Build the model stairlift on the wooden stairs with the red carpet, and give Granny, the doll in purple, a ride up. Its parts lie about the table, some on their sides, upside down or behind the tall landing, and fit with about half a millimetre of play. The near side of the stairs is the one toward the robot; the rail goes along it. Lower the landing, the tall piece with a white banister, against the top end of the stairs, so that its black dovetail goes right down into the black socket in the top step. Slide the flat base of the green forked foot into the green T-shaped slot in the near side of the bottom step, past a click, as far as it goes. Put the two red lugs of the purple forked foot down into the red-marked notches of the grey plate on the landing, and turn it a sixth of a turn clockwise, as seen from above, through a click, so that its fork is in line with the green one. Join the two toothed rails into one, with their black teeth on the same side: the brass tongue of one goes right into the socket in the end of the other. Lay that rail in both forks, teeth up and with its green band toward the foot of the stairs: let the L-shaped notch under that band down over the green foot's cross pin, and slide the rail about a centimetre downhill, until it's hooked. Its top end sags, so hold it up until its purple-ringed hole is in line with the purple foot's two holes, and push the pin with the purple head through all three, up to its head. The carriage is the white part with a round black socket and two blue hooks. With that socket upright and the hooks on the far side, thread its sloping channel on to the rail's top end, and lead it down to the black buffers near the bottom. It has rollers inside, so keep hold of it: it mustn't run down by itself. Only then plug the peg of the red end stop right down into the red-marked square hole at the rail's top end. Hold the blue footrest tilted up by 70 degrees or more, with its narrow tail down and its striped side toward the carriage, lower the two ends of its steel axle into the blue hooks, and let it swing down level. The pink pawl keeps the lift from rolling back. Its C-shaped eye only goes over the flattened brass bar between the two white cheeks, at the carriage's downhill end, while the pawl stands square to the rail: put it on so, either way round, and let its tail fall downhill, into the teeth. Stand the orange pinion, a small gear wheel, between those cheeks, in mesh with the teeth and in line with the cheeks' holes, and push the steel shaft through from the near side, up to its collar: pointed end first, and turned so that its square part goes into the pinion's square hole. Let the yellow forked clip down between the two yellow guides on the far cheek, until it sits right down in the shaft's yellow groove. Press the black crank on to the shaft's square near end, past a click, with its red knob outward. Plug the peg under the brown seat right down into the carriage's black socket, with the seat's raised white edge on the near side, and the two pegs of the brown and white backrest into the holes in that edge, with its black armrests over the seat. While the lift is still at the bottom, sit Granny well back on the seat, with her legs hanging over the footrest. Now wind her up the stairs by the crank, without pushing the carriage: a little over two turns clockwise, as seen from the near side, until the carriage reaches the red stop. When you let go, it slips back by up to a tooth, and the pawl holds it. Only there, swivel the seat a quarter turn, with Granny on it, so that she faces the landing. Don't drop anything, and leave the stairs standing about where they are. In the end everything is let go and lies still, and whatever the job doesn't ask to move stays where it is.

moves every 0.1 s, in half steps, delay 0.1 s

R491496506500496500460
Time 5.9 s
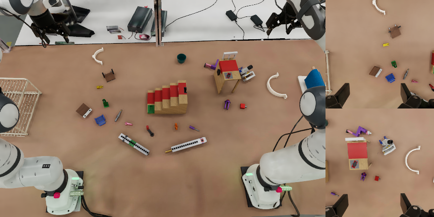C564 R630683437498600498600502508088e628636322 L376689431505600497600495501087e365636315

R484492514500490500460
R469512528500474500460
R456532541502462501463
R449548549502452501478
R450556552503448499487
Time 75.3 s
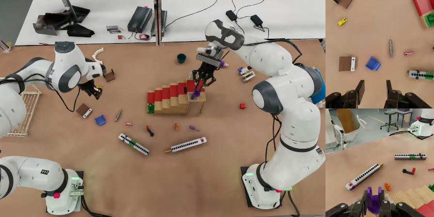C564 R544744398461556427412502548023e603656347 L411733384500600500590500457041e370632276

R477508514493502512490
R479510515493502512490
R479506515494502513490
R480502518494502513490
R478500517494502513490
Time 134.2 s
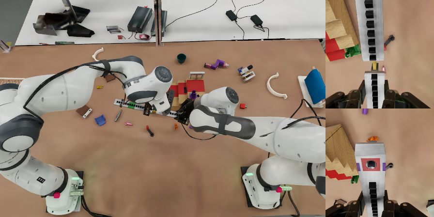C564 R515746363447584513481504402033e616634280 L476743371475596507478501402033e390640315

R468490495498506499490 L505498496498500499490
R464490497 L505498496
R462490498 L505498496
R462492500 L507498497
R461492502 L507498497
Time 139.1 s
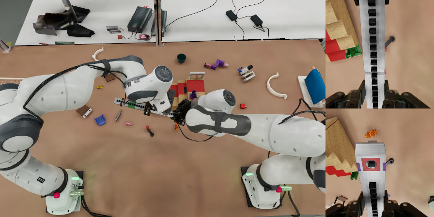C564 R511746363445582515479504402033e614633284 L477742371475597507478502402033e390640315

R470482496 L531506488495502492490
R464480497499500506490 L539506486496502491490
R459476498499500506490 L547506484496502488490
R459476498499498506490 L547506484496502488490
R459476498499498506490 L547506484496502488490
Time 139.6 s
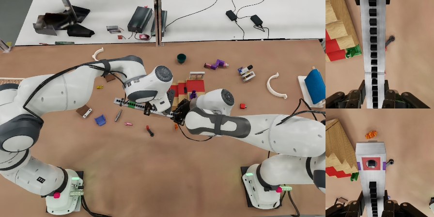C564 R510746363446583515479504402033e614633284 L477742371475597507478501402033e390640315

R460476497498500508490 L547506484496502488490
R460476497498500508490 L547506484496502488490
R460476497498500508490 L547506484496502488490
R460476497498500508490 L547506484496502488490
R466480498499500506490 L538506488496502491490
R472482497 L531506488497502493490
R474486496 L525504489497502493490
R479488496498500503490 L519504493498502496490
R483490497 L511504493
R488494497 L506504494498500499490
R490496497499500502490 L500504496
R490496497 L500504496
R490496497 L500504496
R490496497 L500504496
R490496497 L500504496
R490496497 L500504496
R490496497 L500504496
R490496497 L500504496
R490496497 L500504496
R490496497 L500504496
R489504495501502505490 L506504494
R487512494501504510490 L510504492
R485506491500504507490 L512504491498502496490
R483496490499504502490 L517504492
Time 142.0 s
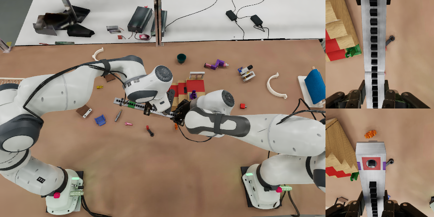C564 R510747363445582516478504403033e614633285 L477742371475597507478501402033e390640315

R484486492499500497490 L521502492497502493490
R483478494499498495490 L527502491497502493490
R482476499498494499490 L531502491498502492490
R482474503499492502490 L536502491496502491490
R480476506501490510490 L538502491497502489490
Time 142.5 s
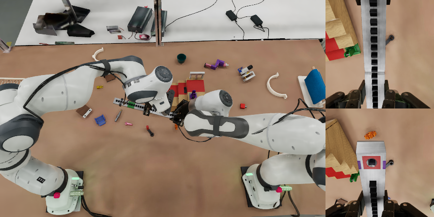C564 R510748363447584515479504402033e613633286 L476742371474596507479501402033e390640315

R478478510503490514490 L544502489497502489490
R473480507502494515490 L545504488496502488490
R468484502501500517490 L546506486496502488490
R473484495501502510490 L533506487496502491490
R479484492500502500490 L521506489496502495490
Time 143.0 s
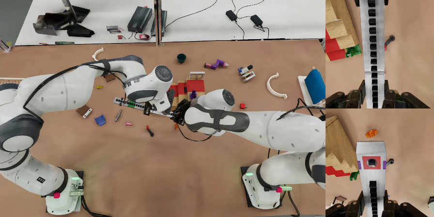C564 R510748364444581515481504402033e613633287 L477742371475597507479501402033e390640315

R475478492500502500490 L531506488497502493490
R469474493499502502490 L542506485496502491490
R464470494500500507490 L553506483497502486490
R459466494500500507490 L562508479495504485490
R459466494500500507490 L562508479495504485490
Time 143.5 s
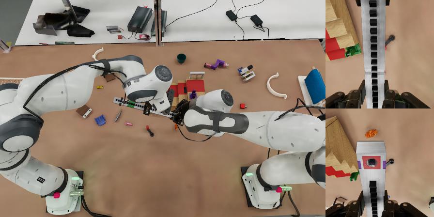C564 R509748364445582515480504402033e613633288 L476742371474596507479501402033e390640315

R459466494500500507490 L562508479495504485490
R459466494500500507490 L562508479495504485490
R459466494499500509490 L562508479495504485490
R459466494499500509490 L562508479495504485490
R459466494499500509490 L562508479495504485490
R466472494500500507490 L551506482496502488490
R474476493 L542506485496502491490
R478480494500500504490 L534506486496502491490
R483482494 L529504487497502493490
R485484493 L522504490499502495490
R490488494501500503490 L517504492
R494490494 L510504492498502499490
R497492493500500500490 L506502494
R497492493 L506502494
R497492493 L506502494
R497492493 L506502494
R497492493 L506502494
R497492493 L506502494
R497492493 L506502494
R497492493 L506502494
R497492493 L506502494
R499496495500500500518 L506502494
R499498497500500500518 L506502494
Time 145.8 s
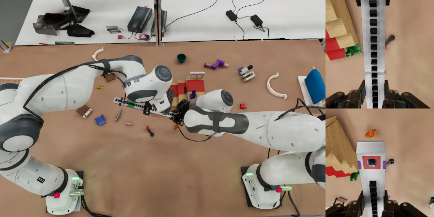C564 R509748364445582515480504402033e613633288 L476742371474596507479501402033e390640315

R499496497500500500518 L506502494
R502496497500500500513 L504504493
R514492499 L498504492
R523488500 L496506495
R535474500 L495506497
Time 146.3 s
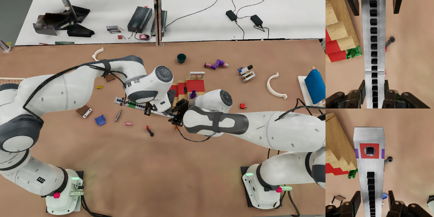C564 R507747362444582514481503402051e614633287 L478742371476597507478502402033e391640315

R545460499 L494506499
R559442499 L494504499
R570430496504506498500 L494502499
R580430492505506496500 L493500500
R583436490505508496500 L493498500
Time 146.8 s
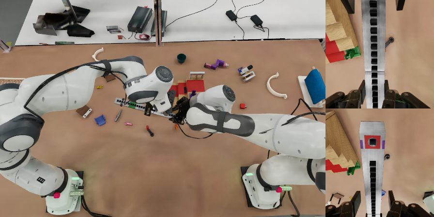C564 R509739362443581511483501402051e617634279 L478743370476597506478501402033e391640315

R590434487505508496500 L497494512499500497490
R593432486505508496500 L504490524499498490490
R602428487506504494500 L512500542499494478490
R608426488509502494500 L519512558500492469490
R601436489509500494500 L514516558500492469490
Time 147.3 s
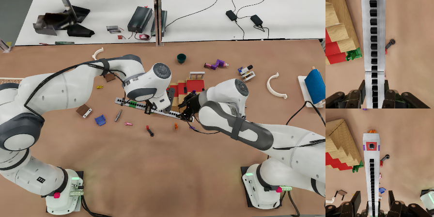C564 R518729361445582512483503401051e622637265 L479743373480598504480500402033e390640316

R609454498508496491500 L508522552501492468490
R616472505510492487500 L508526545499490467490
R621484513509488485500 L509524538499490467490
R625496522510482483500 L509524538499490467490
R625504529511478481500 L508522540500490465490
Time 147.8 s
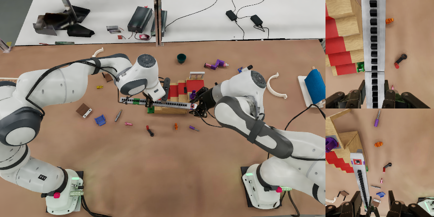C564 R534721363451586512493509401051e628642255 L482749384503600501488501401033e387640319

R618510529513478482500 L508520537499490467490
R617514531511476481500 L510524541498490464490
R616516528512474479500 L513528543497490463490
R601514522509476482500 L514526539497490466490
R601514522509474482500 L519534542497490466490
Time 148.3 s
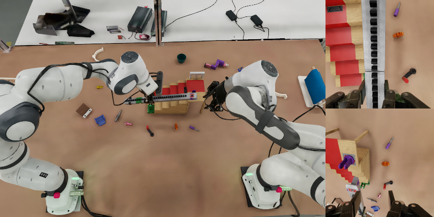C564 R551723370460591510511516402051e628642255 L484753392524597499494500400033e384641322

R604516526507472481500 L528538543496490465490
R590514522506476483500 L529534537495492469490
R590514524503474483500 L532536529496494476490
R593516528504470481500 L533534522497496482490
R579514524502474485500 L534524514499498486490
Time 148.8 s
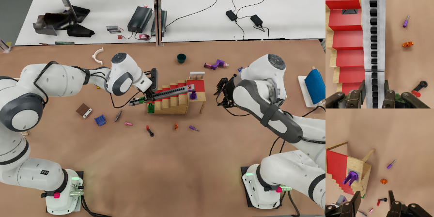C564 R566725375471595510531519407051e627641257 L486761398538592497499498400033e383644329

R581514528500472484500 L536514510500498488490
R587514530499470483500 L535510507501498491490
R576512525498474485500 L531504507501498494490
R581512528498472485500 L527498505501500494490
R586512531496470484500 L523496505
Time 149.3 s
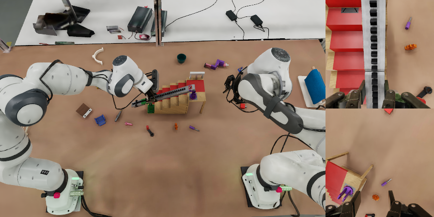C564 R580727380480598508549517414051e625639261 L488765399541591496499496400033e383647333

R579512527497472486500 L520494505
R586512529495472485500 L520494505
R590514529495470485500 L519494504
R587512527495472485500 L517494503
R590512529495474485500 L512498503
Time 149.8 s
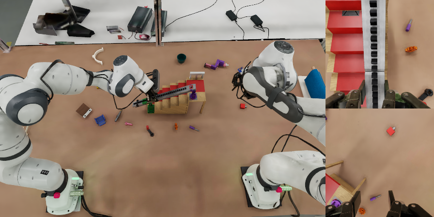C564 R592729386489599505564511424051e625636267 L490764399542591497499497400033e383647334

R586512529494476487500 L506500501
R580512525493478489500
R567510517494482491500
R557508514494486494500
R550506510496488495500 L497500501
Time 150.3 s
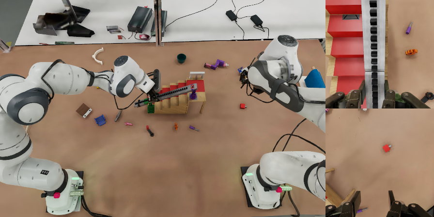C564 R605732392496600503575504434051e624634274 L491764399543590497499497400033e384648334

R545504506496490495500 L497498501
R542504504496492495500 L497498501
R538502502497494498500 L497498501
R537502501497496498500
R535502500497496498500
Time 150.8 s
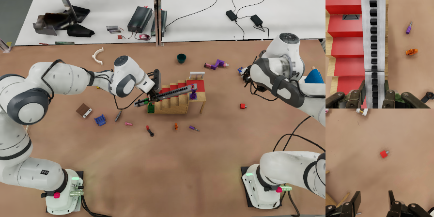C564 R610732395499600502579502439051e624633278 L491764399543590497499497400033e384648334

R535502500497496498500
R531504500497496498500
R527502498
R521502496
R519500495
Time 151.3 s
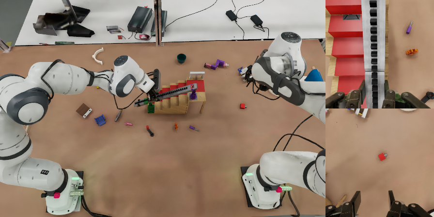C564 R613733396500600501580501440051e624633279 L491764399543590497499498400033e383648335

R518500494
R519500493
R516500493
R510500495
R505500496
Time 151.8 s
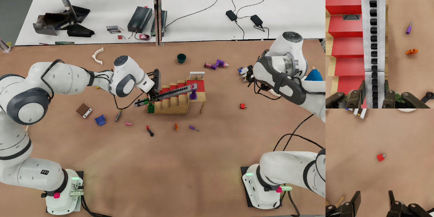C564 R615733395500600500580500441051e625633279 L491764399543590497499498400033e383648335

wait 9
L498504499
L500506500
L503508499
L503510499
L504512500500498500490
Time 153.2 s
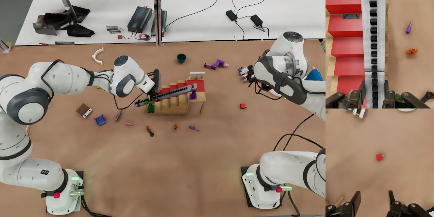C564 R616733395500600500580500440051e625633279 L491764399543590497499497400033e383648335

L506514501
L509516501
L511518502
L512516503
L511514505
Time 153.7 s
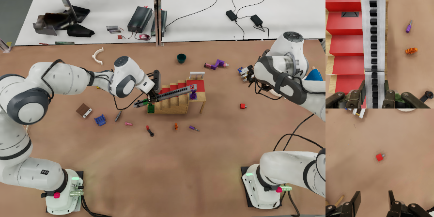C564 R616733395500600500580500441051e625633279 L491765399542591497500497400033e384648335

L511512505
L513510506
L513510506
L512510507
L510508506
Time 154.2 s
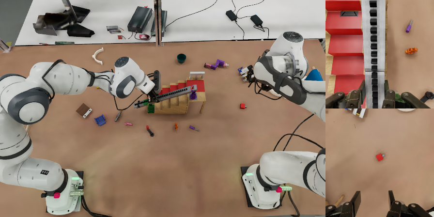C564 R615733395500600500580500441051e625633279 L491766399542591497500497400033e384649335

L506504506
L504498505
L501496505
L502496504
hold
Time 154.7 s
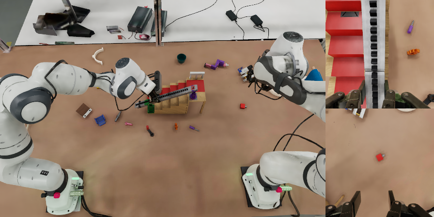C564 R615733395500600500580500441051e625633279 L492767399543590498500497400033e385649336

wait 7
L500502500
L503506499
L503508499
L505508499
L507508500
L506506501
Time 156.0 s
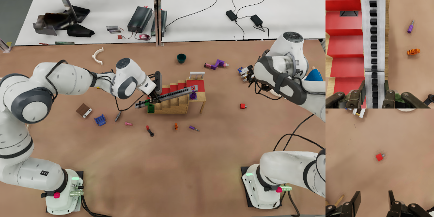C564 R615733395500600500580500441051e625633279 L493768399543590497500497400033e385650336

L508506502
L507506504
L508508502
L508510502
L511514502
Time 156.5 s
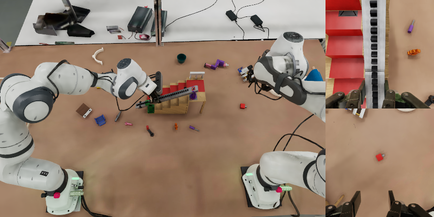C564 R615733395500600500580500441051e625633279 L493769399542591497500497400033e386651337

L512518500502498501490
L512516500
L512518500501498503490
L514518499
L513518501501500503490
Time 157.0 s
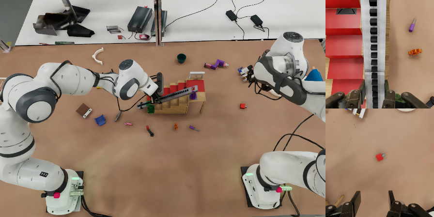C564 R615733395500600500580500441051e625633279 L494771399541591498500497400033e387652338

L510516499
L508516498
L508518498
L505518499
L507518497
L507518497
L507518497
L507518497
L507518497
L507518497
L507518497
L507518497
L504510500499500502490
L502500501498498503490
hold
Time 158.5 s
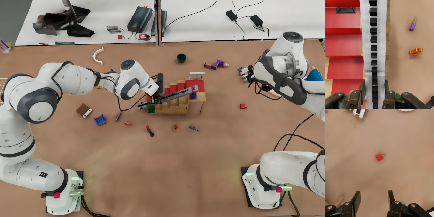C564 R615733395500600500580500441051e625633279 L494771399539592498500497400033e388652338

hold
L500500500
L499500502498500499490
hold
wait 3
L500500500500500500490
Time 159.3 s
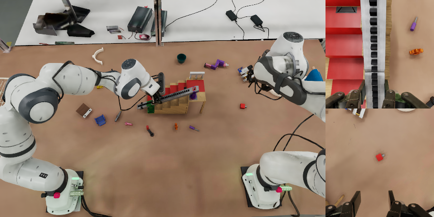C564 R615733395500600500580500441051e625633279 L495771399538592497501497400033e389652337

L500500500501500503490
L500500500500500507490
L501500498501500510490
L505506499501500510490
L511510497501500510490
L511512497502500508490
L508512498501500505490
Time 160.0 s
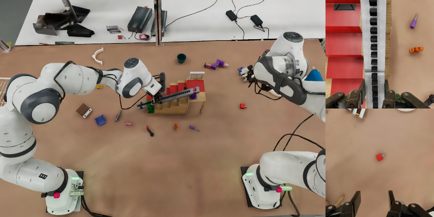C564 R615733395500600500580500441051e625633279 L495772399534594497501496400033e390652337

L505512499
L501510498
L498510496
L498510496
L498510496
L498510496
L498510496
L498510496
L499510497
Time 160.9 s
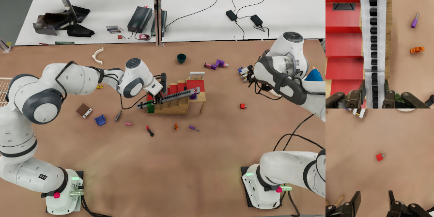C564 R615733395500600500580500441051e625633279 L495773399533594497501496400033e391653337

L499508497
L499508497
L499506497
L498506496
L490510497501502503490
L480514497
L478514498
L474516496
L472518497
L467520496
L462522498
L456526499500502504490
L445530497498502508490
L437534497498502511490
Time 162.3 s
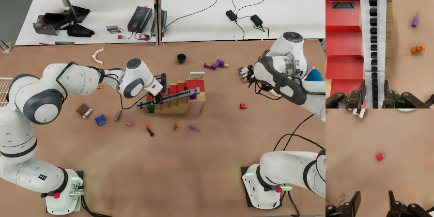C564 R615733395500600500580500441051e625633279 L495773399532595497501497400033e392653337

L438532495499502509490
L444528492499502509490
L453522493499502506490
L455520494499502506490
L454520495499502506490
L453520500499502506490
L461516499500502504490
L466514498
L471512498501502503490
L478508498502502501490
L482506499
L487504499501502498490
L487504499
L487504499
L487504499
L487504499
L485504498
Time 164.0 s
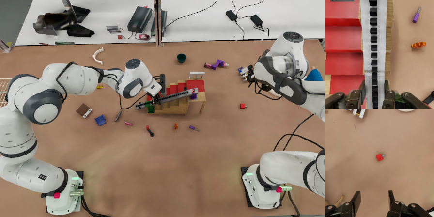C564 R615733395500600500580500441051e625633279 L493774400531595497501497400033e391653337

L485504498
L485504498
L485504498
L491502499500502500516
L496502500500500500516
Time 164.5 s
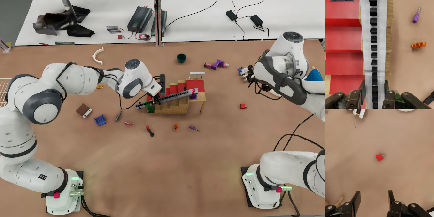C564 R615733395500600500580500441051e625633279 L493774400531595497501497400033e391653337

L503498499500500500516
L512492500500500500512
L524486498
L534482497
L546476497
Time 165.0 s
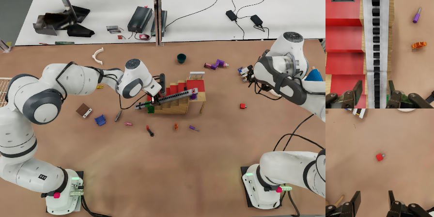C564 R615733395500600500580500441051e625633279 L493774400532595498501497400049e392653337

L553474497
L559472499
L564472499
L564472502
L562476502
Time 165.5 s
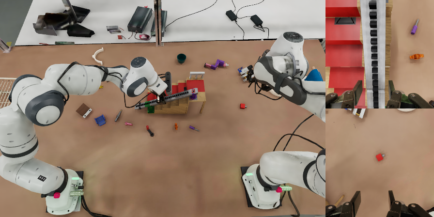C564 R615733395500600500580500441051e625633279 L502768399532595499501498400049e394654337

L553480504
L546484505
L539486505
L533488504
L529490502
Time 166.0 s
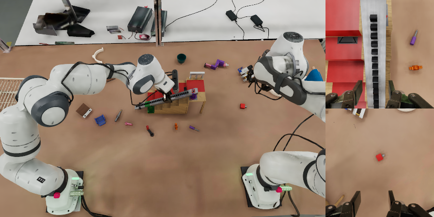C564 R615733395500600500580500441051e625633279 L510765400532595498501498400049e398656337

L528490500
L526490499
L526490499
L523492500
L518494501
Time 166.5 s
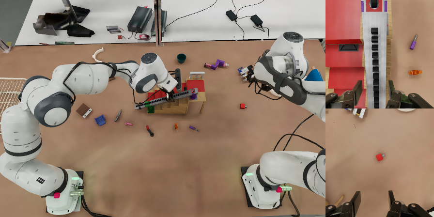C564 R615733395500600500580500441051e625633279 L513763400532595498501498400049e399657338

L513498501
L510498499
L508500498
L508498498
L508498498
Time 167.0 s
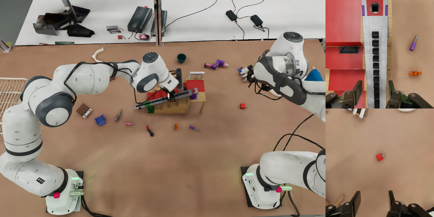C564 R615733395500600500580500441051e625633279 L514763400532595498501497400049e400658338

L507498500
hold
hold
hold
hold
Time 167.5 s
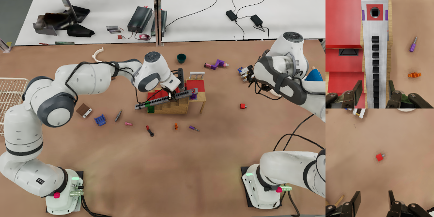C564 R615733395500600500580500441051e625633279 L515763400531595497501497400049e401659338

hold
hold
L498498499500500500460
L498498499500500500460
L498498499500500500460
L497498501500500500466
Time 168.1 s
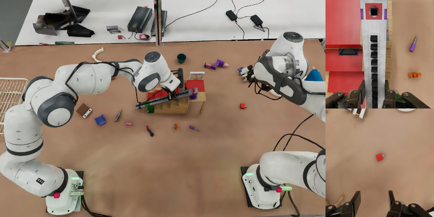C564 R615733395500600500580500441051e625633279 L515763400531595497501497400033e401659338

L497498501500500500467
L497498501500500500467
hold
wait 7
R489492495500502500484
R480484490500506500484
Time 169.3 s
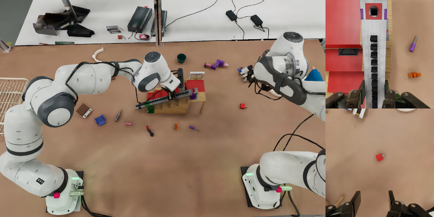C564 R615733395500600500580500440051e625633279 L515763400531595497501497400033e401659338

R458500481502514504484
R435514472503522507500
R444518473503520507500
R443530467503526507500
R440536464504530509500
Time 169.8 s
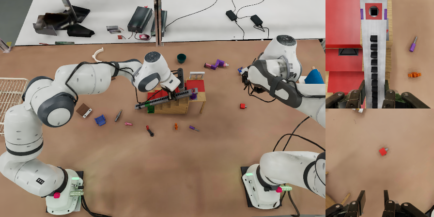C564 R607735393499600500574501433035e624633278 L515763400531595497501497400033e401659338

R445534467504530509500
R440538464504534509500
R436540463504538512500
R448530471504532509500
R447532468504534509500
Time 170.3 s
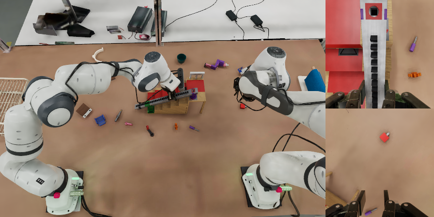C564 R595745387493600502557506418035e622634276 L515763400531595497501497400033e401659338

R443534467503538511500
R455524475504530509500
R450528470501532510500
R444532468502538513500
R434538467501544514500
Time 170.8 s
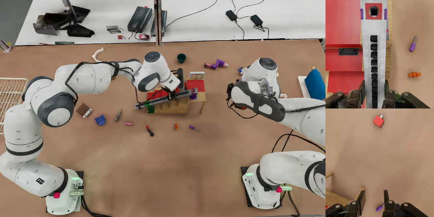C564 R586751384488599505539509409035e621634275 L515763400531595497501496400033e401659338

R430546465501546514500
R427550463498546515500
R426552464497546517500
R424556468494546517500
R420560470492546516500
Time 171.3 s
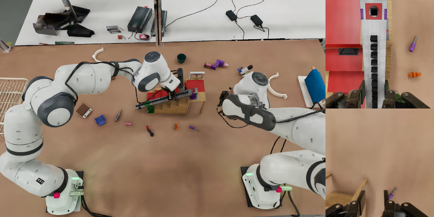C564 R574759377481598510509512401035e620634275 L515763400531595497501496400033e401659338

R441548478493534512500
R436550478492532514500
R432552477491534515500
R440544480492528514500
R434552474490528513500
